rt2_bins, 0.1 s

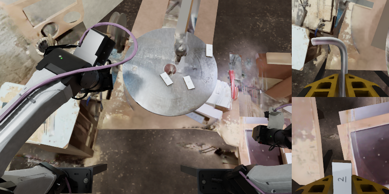R 167 -454 -192, 21 -1 -98, -18 -98 -3, 19. L 298 142 31, 27 0 -96, 10 -99 3, 7. Camera 81 7 627, 27 -1 -96, 1 -100 1

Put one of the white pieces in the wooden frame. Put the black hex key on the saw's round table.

0 126 121 119 128 128 126 255 128 117 131 128 128 129 255
